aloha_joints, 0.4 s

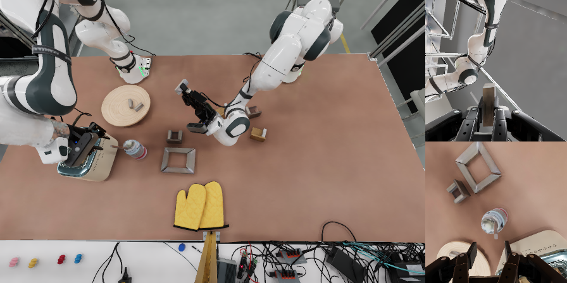R joints 32 20 -33 -92 19 97 -60, 590 -433 285, -20 13 -97, 81 -54 -24, 49. L joints -38 52 -3 -87 -126 62 43, 410 -94 406, -35 -58 74, 38 63 67, 18. Camera 828 28 931, -35 -1 -94, 0 100 -1
[-0.657, 0.906, -0.056, -1.518, -2.203, 1.080, 0.748, 0.20, 0.565, 0.349, -0.581, -1.604, 0.331, 1.688, -1.047, 0.54]

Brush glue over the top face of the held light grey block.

[-0.657, 0.906, -0.055, -1.518, -2.203, 1.080, 0.748, 0.00, 0.566, 0.363, -0.578, -1.617, 0.336, 1.716, -1.051, 0.54]
